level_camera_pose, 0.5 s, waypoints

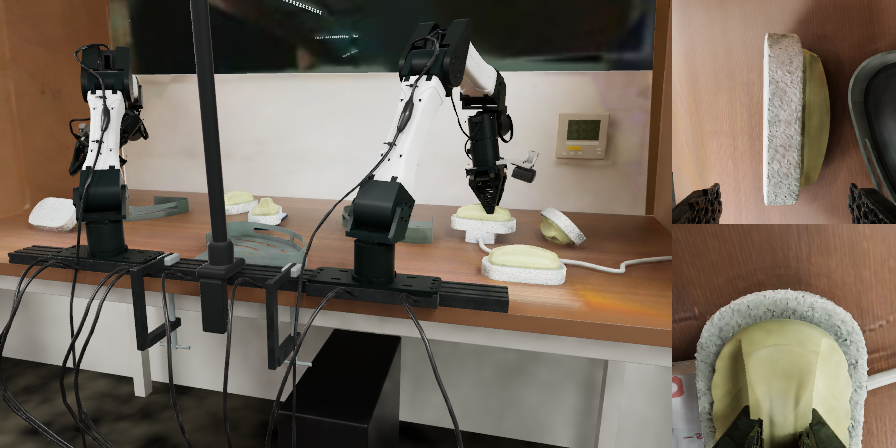R 330 214 1095, 14 99 -9, -47 -1 -88, 12. L -615 168 1270, -55 75 -36, 34 60 73, 53. Camera 288, 0 22 97, 100 0 0
R582553524514599491453499412012 L346542568445575464534560573053

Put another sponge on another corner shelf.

R579537527515599493458500409000 L336555561445575465534559573052
